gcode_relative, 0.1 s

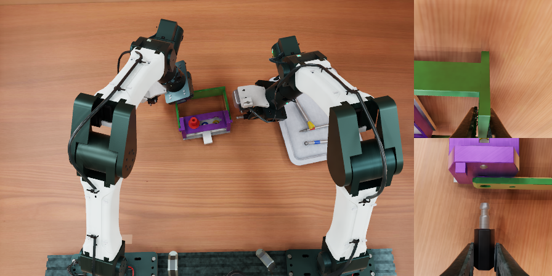R 377 -90 36, -6 49 -87, 99 16 2, 14. L 440 77 34, 6 -32 -95, 99 15 1, 5. Camera 17 19 892, 33 1 -95, -2 -100 -2

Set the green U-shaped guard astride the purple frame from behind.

T1 G91 G1 X0.4 Y-0.3 Z0.2 A0.0 B0.0 C0.0 S0.0
T2 G91 G1 X0.0 Y0.0 Z0.0 A0.0 B0.0 C0.0 S0.0
